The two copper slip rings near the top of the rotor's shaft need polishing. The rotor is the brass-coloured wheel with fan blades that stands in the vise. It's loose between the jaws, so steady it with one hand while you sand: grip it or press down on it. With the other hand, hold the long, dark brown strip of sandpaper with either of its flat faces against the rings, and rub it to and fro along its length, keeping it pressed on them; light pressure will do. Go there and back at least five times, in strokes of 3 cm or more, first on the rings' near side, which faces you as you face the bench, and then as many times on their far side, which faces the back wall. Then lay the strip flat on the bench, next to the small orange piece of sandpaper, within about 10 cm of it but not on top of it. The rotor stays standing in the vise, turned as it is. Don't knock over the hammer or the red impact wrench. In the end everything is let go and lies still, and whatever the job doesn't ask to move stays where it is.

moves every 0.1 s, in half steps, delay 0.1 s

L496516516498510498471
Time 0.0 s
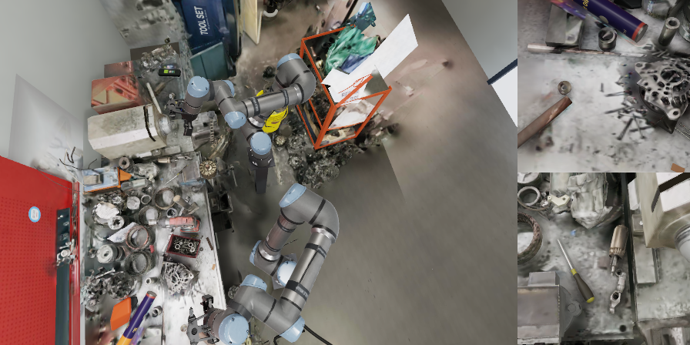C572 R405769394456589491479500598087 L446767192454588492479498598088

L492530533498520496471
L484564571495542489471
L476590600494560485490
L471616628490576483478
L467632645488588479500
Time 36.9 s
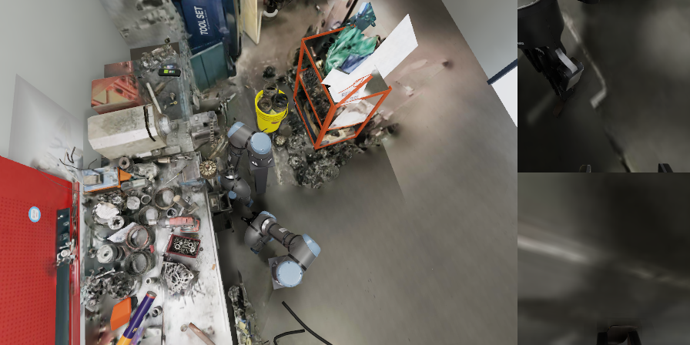C572 R414999349445565447569500427015 L463999321445577532573563472044

R498500502500500500510
R495500505500500500506
R495500509
R493500511
R490500513
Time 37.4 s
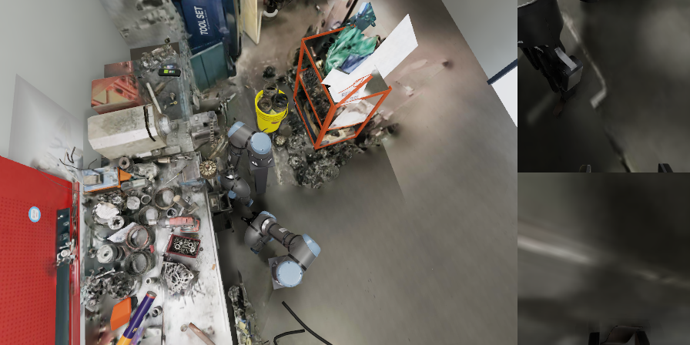C572 R414999350445565447569500427025 L463999321445577532573563472044

R491500511
R493500507
R496500504
hold
hold
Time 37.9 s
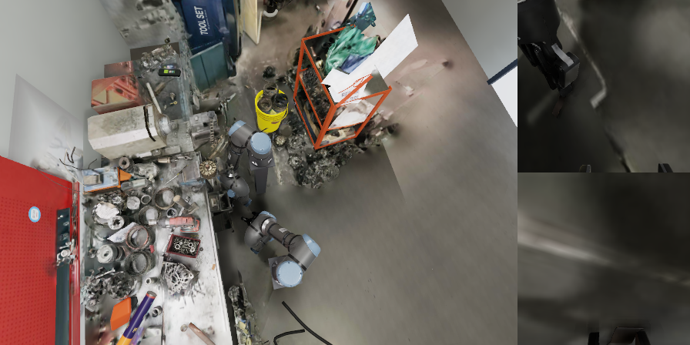C572 R413999351445565447569500427025 L463999321445577532573563472044

hold
hold
R498500502500500500474
R496500504500500500474
R495500505500500500474
R498500504
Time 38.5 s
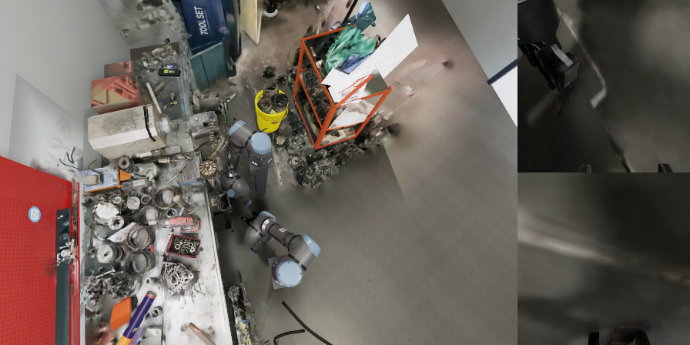C572 R412999351445565447569500427019 L463999321445577532573563472044

R498500502500500500486
R500500502500500500486
R500500500500500500486
hold
R504496500 L498502502501498494500
R508492501500496500490 L496506504501496490500
R527484491498484502490 L491512505500488482500
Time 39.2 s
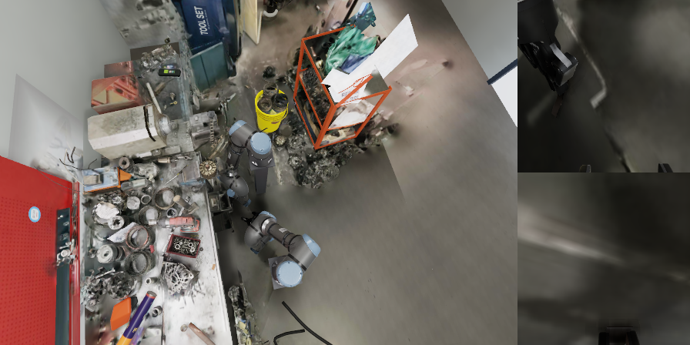C572 R412999352445565447569500427013 L463999321446578532573562472044

R546478481496472504490 L487516509501482474500
R568472470495458507490 L483520510502476468500
R583468459493448511490 L483522510502472462500
R594466453490440515490 L483520508503468460500
R598462451490436517490 L485518506501466458500
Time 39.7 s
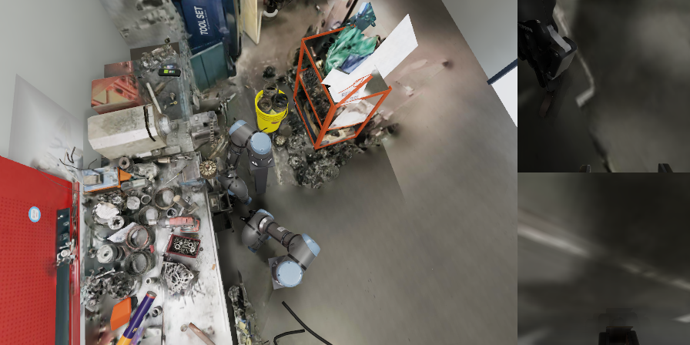C572 R420999348452562438579500439013 L461999322454584527583552480044

R602460451488434521490 L487514505501468460500
R604458454485434522490 L490510503500468462500
R606458458485436522490 L492508501500472468500
R605456462483440524490 L494504499499474470500
R600458469485444524490 L496502500499478476500
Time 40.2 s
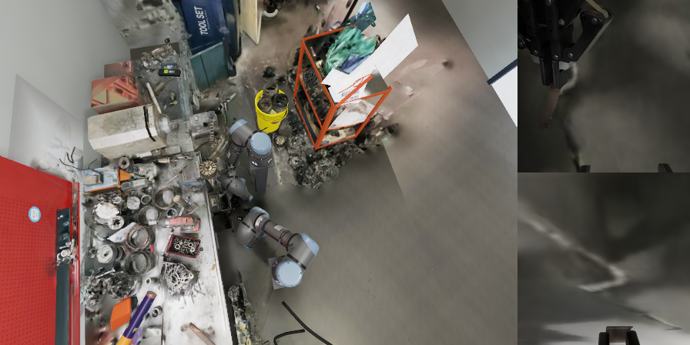C572 R434999341470553421595506469013 L459999323468592521594534495044

R596460475485448522490 L498500500498480480500
R587466482486454520490 L498500500498484484500
R580468487488460519490 L500500498500486486500
R567474492488466517490 L500500498499492490500
R559478495490470515490 L500500500501494494500
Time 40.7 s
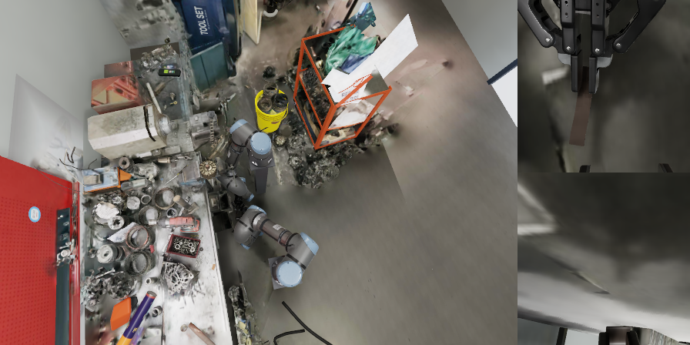C572 R448999336487544411598516493013 L459999323476595518597524504044

R549482498491476511490
R540486499493482509490
R528490501495488505490
R518494502498492504490
R512498503
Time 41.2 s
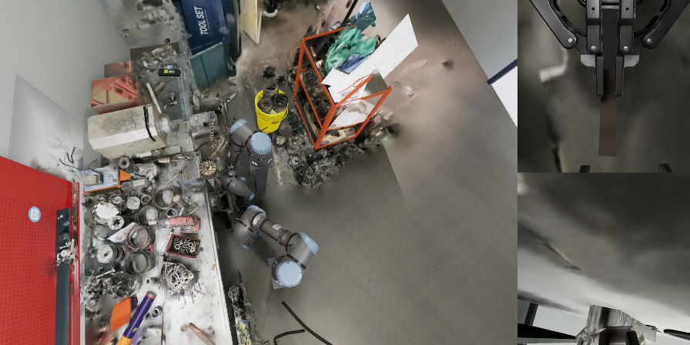C572 R454999335495540408597522504013 L459999323477596518597522506044

R508500503
R506500503
hold
hold
hold
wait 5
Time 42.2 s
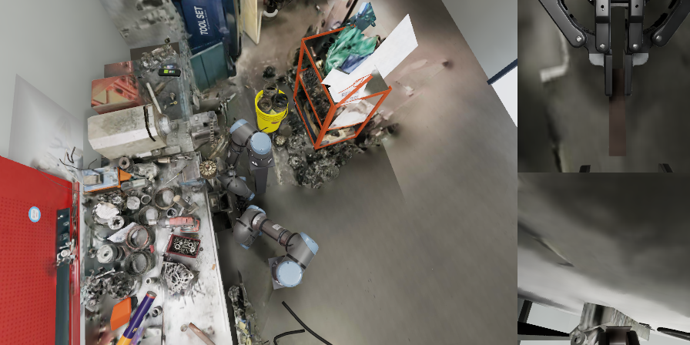C572 R455999336496540408597523506013 L459999323477596518597522506044

L498506504498500500488
L495514507498500500488
L490530517498502500488
L487548527
L485560528498502500494
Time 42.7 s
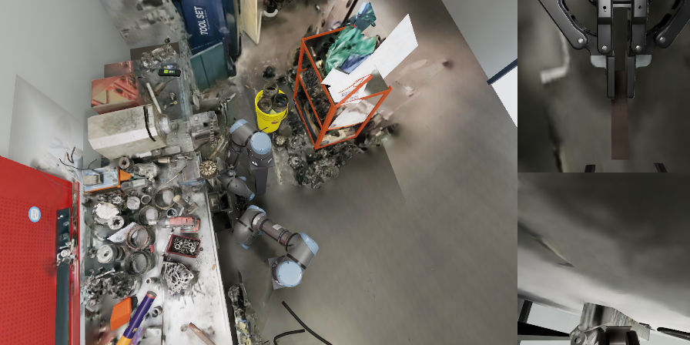C572 R455999336496540408597523506013 L458999324477596517597522506035

L483568528
L485566522
L486562516
L491550509
L493540505
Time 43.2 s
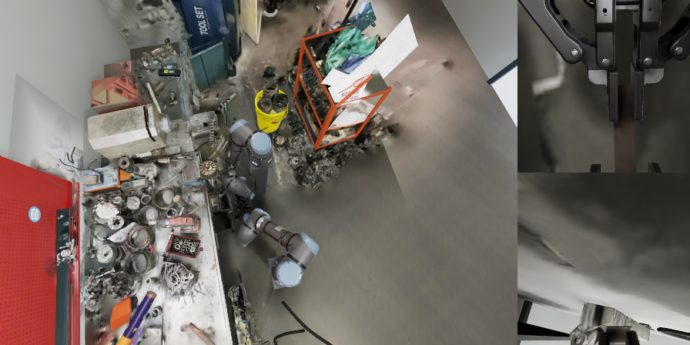C572 R455999336496540408597522506013 L455999327477596517597522505032

L496526502
L498516500
L500510500
L500506498
L502504498
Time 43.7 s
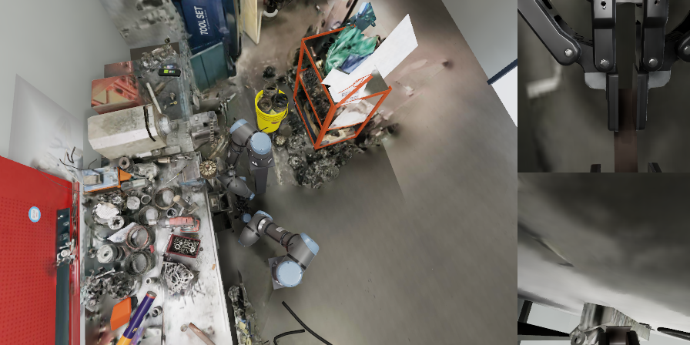C572 R455999336496540408597523506013 L455999328477596517597522505032

hold
hold
hold
L502502500500500500468
L502502500500500500468
L502500500500500500468
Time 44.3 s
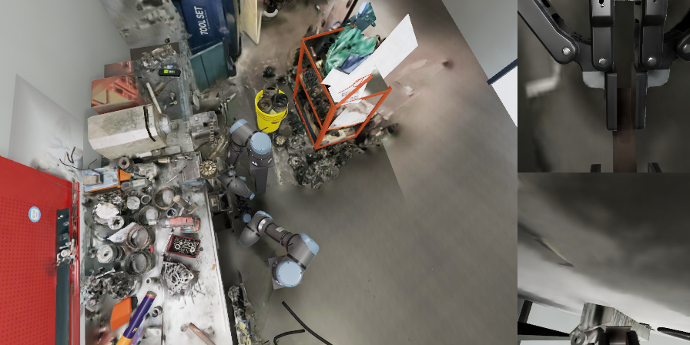C572 R455999336496540408597523506013 L455999328477596517597522505032

hold
L502500500500500500477
L500500500500500500487
L500500500500500500487
L500500500500500500487
R500500500500500500526
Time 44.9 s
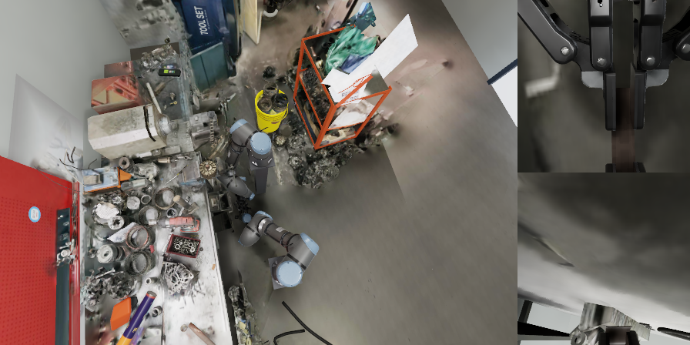C572 R455999336496539408597523506013 L455999328477596517597522505014

R500500500500500500526
R500500500500500500526
R500500500500500500526
R500500500500500500519 L501498492
R500500500500500500505 L502494484
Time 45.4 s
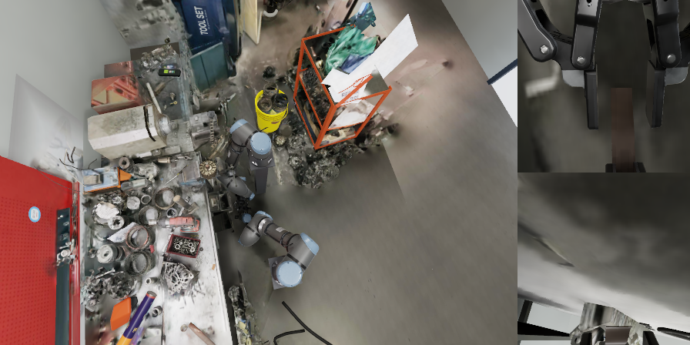C572 R455999336496539408597523506037 L455999328477596517597522505014

L506486466
L505478454
L526464453496506498490
L546452455495510495490
R482502512500510498500 L572430472491518491490
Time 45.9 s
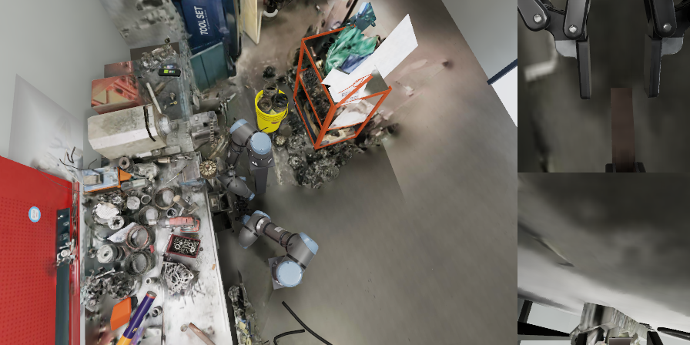C572 R455999336496539408597523506039 L457999323478596516598522504014

R465504524501520494500 L592412487485524488490
R436508551499538490500 L589388492483524488490
R411512576498552484500 L579368493481524488490
R393516606496566479500 L550344486481518492490
R383518627495576477500 L524326481481514494490
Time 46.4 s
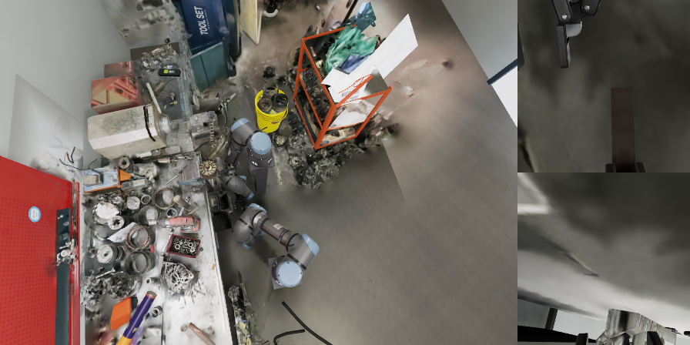C572 R448999340486540409598519493039 L469999320485598511598516492014

R384518648493584477500 L495312473482508498490
R389518660491586477500 L474304467484504500490
R399518674489588477500 L456302463485500504490
R411516681486590478500 L444302459485496506490
R425516691484590478500 L437304456487494509490
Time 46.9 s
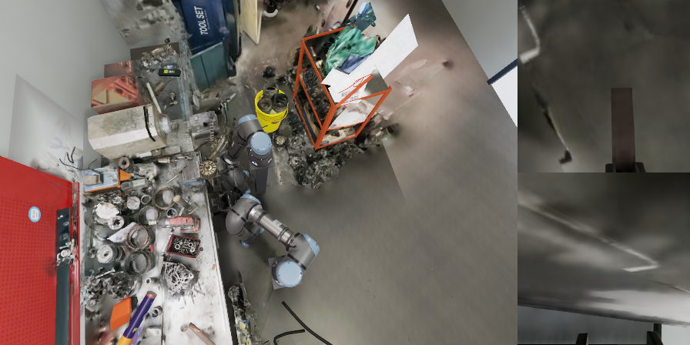C572 R431999362454540421588507452039 L468999316487599503598514487014

R439516696482590480500 L433304454487494509490
R456512706480590486500 L433304454489494511490
R469510714481590490500 L435304454491494511490
R487502720484586496500 L439302455490494513490
R498494725490582501500 L445300455490494513490
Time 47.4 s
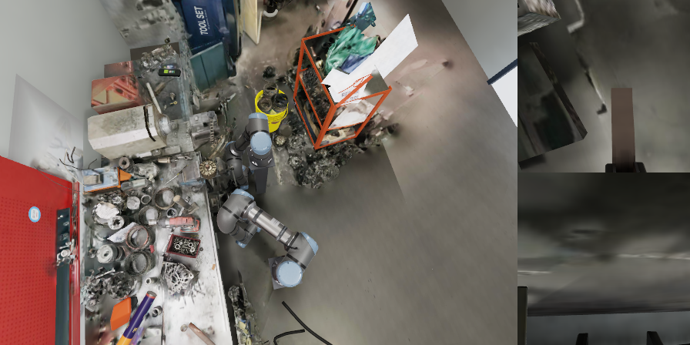C572 R421999391426539446557494418039 L458992309482598496598517489014

R509488735496580504500 L453298456490496515490
R516486741500580502500 L458296459490498515490
R525486749504580498500 L466296462492500515490
R531486755505580495500 L472296465492502517490
R547488755505580491500 L480302467494504517490
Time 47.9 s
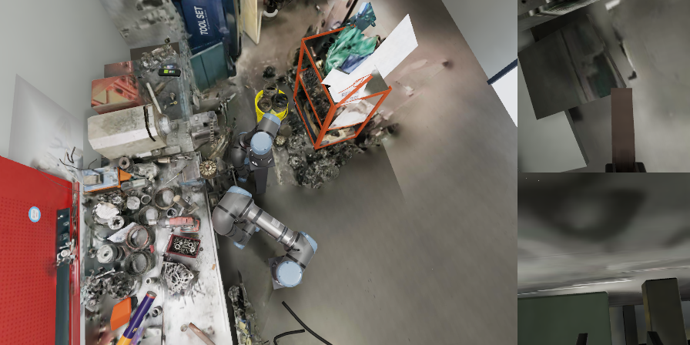C572 R421999426409537481518492402039 L451962303475596491596524489014

R559490756504580486500 L485308470494504517490
R573490752502578484500 L491318475494504517490
R586490748500578480500 L495328477496504518490
R603488741499576478500 L498340482496506518490
R618486735497576475500 L500352486498506518490
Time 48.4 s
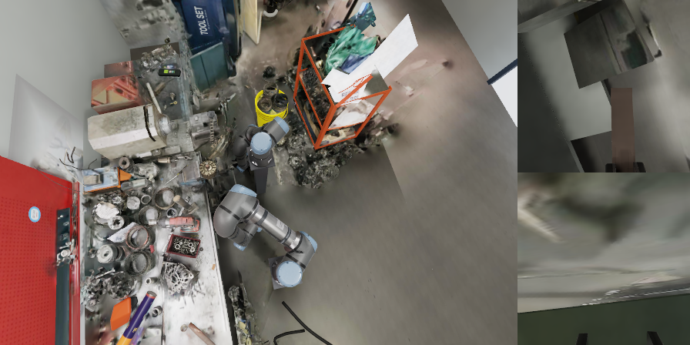C572 R429999464412544519476495403039 L449934299466593488594532487014

R633482725495576473500 L501366490498506518490
R646478718493576471500 L501378492498506518490
R656468703489576471500 L501392494498504516490
R661462692485574470500 L501402494500504514490
R632442664479568473500 L500418496501504512490
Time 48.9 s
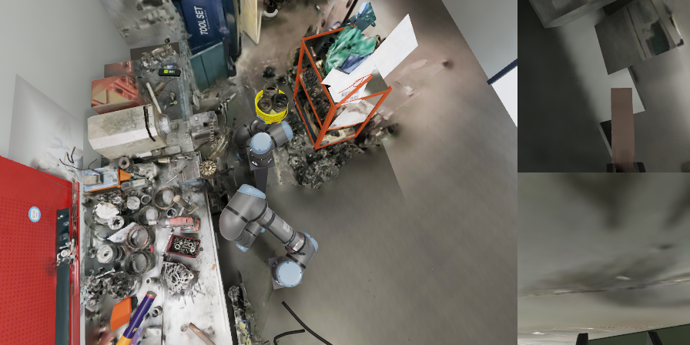C572 R448999498433556549440498420039 L449914297458590488590540483014

R603426639474560477500 L500428498501504510490
R556412593474546485500 L500442498501502508490
R518404554476532495500 L500452500501502508490
R505408527480522500500 L500468500
R501414510485516504500 L500480500
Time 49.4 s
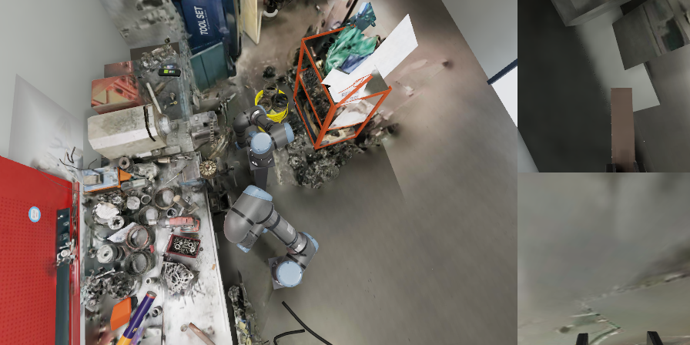C572 R461999517454568557420497440039 L448904297453588489588545482014

R506430503489512505500 L500488500
R510442501493510505500 L500492500
R510460501496506504500 L500496500
R508476501
R506486501
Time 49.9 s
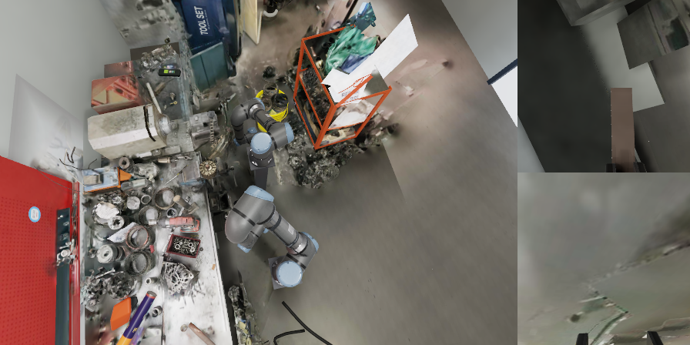C572 R462999518457570556417492445039 L448902297452587489587546482014

R502494500
hold
hold
hold
R516476502498506502500 L500486500
R532452506498510504500 L500472500500502504490
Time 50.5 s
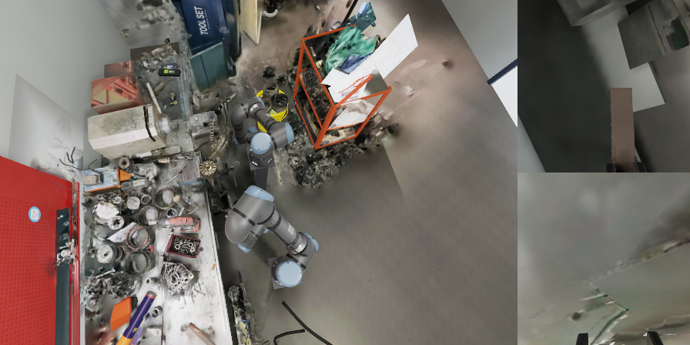C572 R462999518457570556416492446039 L448902297452587490587546482014

R563408509497518508500 L500446500501502508490
R587370514495524509500 L498426500501504512490
R611328517497528512500 L496394502504504521490
R625298519498532514500 L492370503505504525490
R624274520503530512500 L485344508508504531490
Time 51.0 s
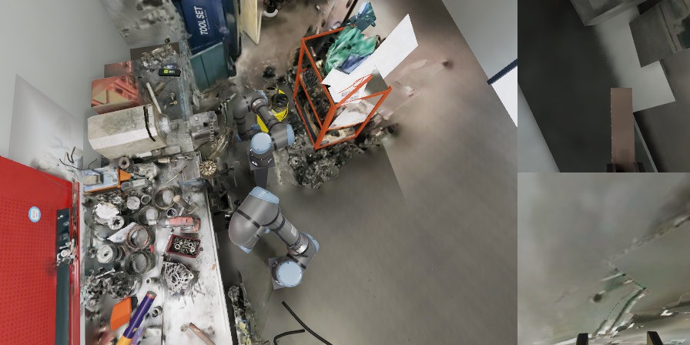C572 R472999520459570559412488454039 L448893297447584491584550481014

R620260522507530513500 L481326512510506535490
R599248530513524512500 L474314515513504540490
R580240536519520510500 L470308519515504542490
R553234548525514509500 L465306522517502544490
R530232558530508505500 L461306524519502544490
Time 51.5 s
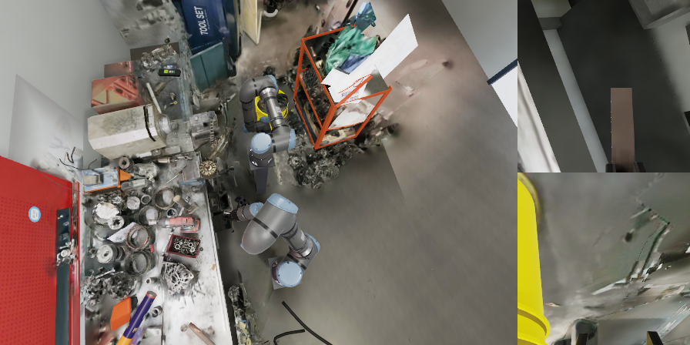C572 R488990524464565567407483466039 L445868299432574497573566483014

R506234573534504504500 L459306525521502545490
R488236583538500502500 L457306527523502545490
R475240596542500501500 L456304531525502545490
R466242603546500501500 L456304533525502545490
R459246610548500500500 L457304539525502543490
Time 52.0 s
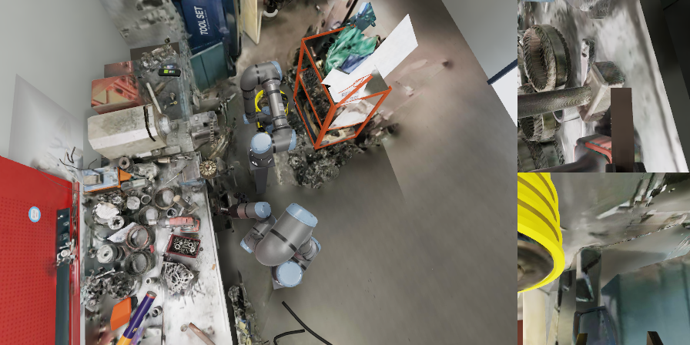C572 R489951536464551578407487466039 L438839303417556505555583490014

R458246616550502500500 L459304542527502543490
R462248618552506500500 L460306550527504543490
R466246619552508502500 L463306556527504543490
R472246618554512504500 L466310569525508541490
R478244616554514504500 L469314579525510541490
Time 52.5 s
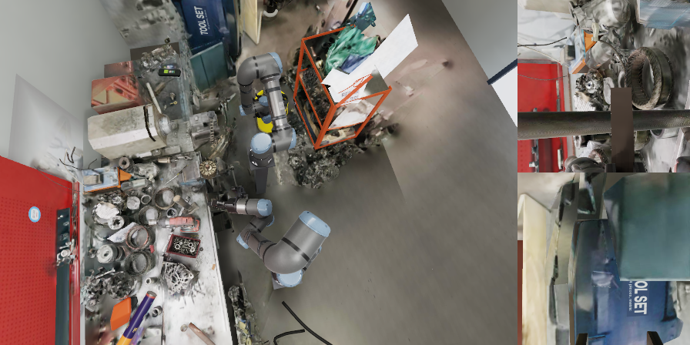C572 R483913554466528590406496465039 L432810310407535512535594502014

R487240611554516506500 L472328599524514537490
R495238608554518506500 L474340616524518537490
R503236599553522508500 L480366635520522533490
R509234592553524510500 L485392647517524528490
R516230584553524512500 L492426654512526521490
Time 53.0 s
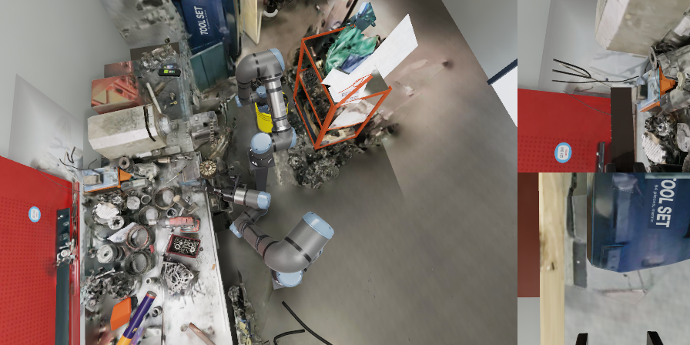C572 R481874570473501596404502473039 L428785325404514523517598511014

R521226575553526514500 L498452657508526517490
R529224564552526516500 L505478652505524513490
R532222554550528518500 L509496644503524510490
R537226543550528520500 L513510630501522508490
R539228531548528522500 L514518620499520506490
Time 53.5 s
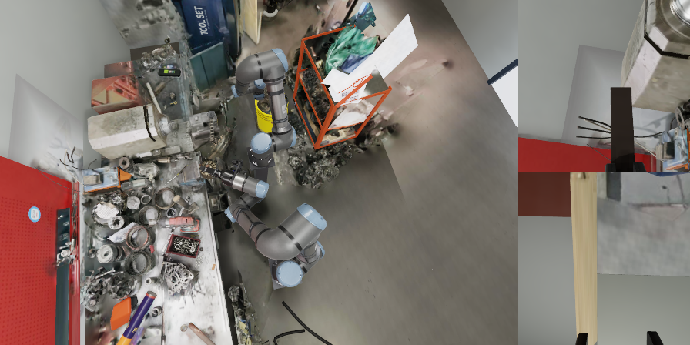C572 R485834582487473596401500487039 L428778348406504535510599514014

R540244519544526521500 L516524607498518504490
R539258509542524523500 L515526594498516504490
R536282500538522521500 L513526580498514502490
R533304496534518520500 L512524566498512502490
R529334491528516517500 L511522558498510502490
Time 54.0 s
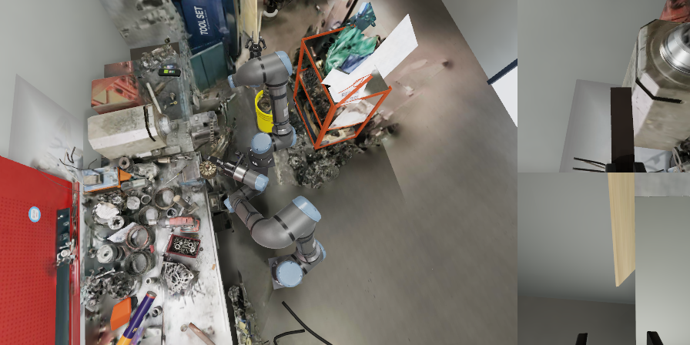C572 R490796585504452588400491499039 L430781363410502544509599512014

R525356489524514517500 L510522550498508502490
R521384488518512514500 L508516537498506502490
R517406490515510512500 L505510525
R511436491511506507500 L502506514
R507458495507504505500 L501504508
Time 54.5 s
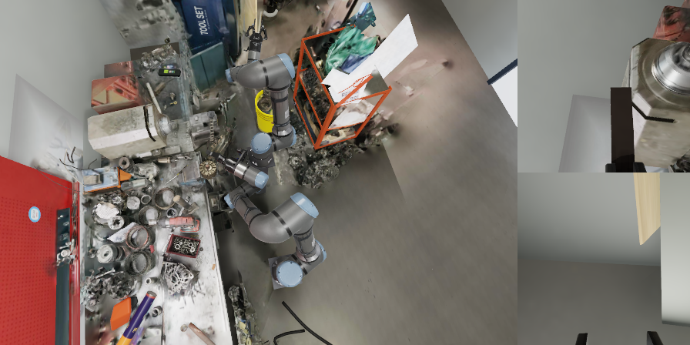C572 R494776583514443581402482505039 L431783369412502547508599511014

R502476498 L499502506
R500486500
R500492500
R500496500
hold
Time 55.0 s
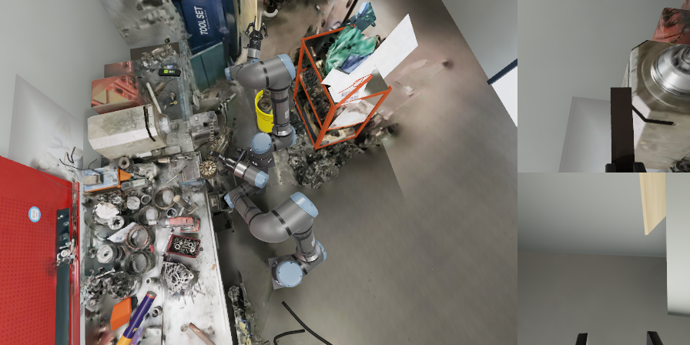C572 R495772583516441579402481505039 L432784370412502547508599511014

R503468494505502505492
R507440489509504507492
R517382474518510518492
R527336461525516525490
R537294440530522540500
